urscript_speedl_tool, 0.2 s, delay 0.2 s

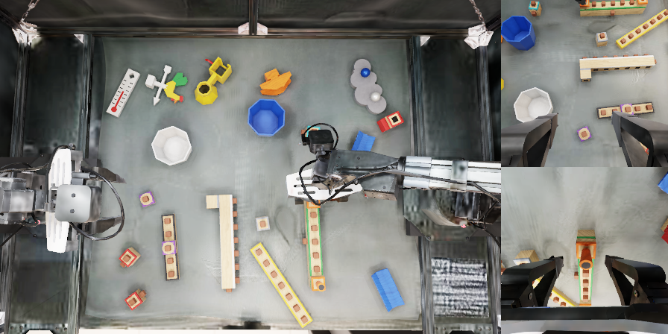R 154 782 4, 0 98 -22, 100 1 4, 55. L -225 594 1, 57 82 -1, -1 0 -100, 55. Camera 864, 1 100 10, 100 -1 0

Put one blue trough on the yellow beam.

speedl(in_tool([-0.193, -0.004, 0.047, 0.01, -0.40, 0.04]), a=5) # right
rq_move(22) # right
speedl(in_tool([0.000, 0.000, 0.000, 0.00, 0.00, 0.00]), a=5) # left
rq_move(24) # left
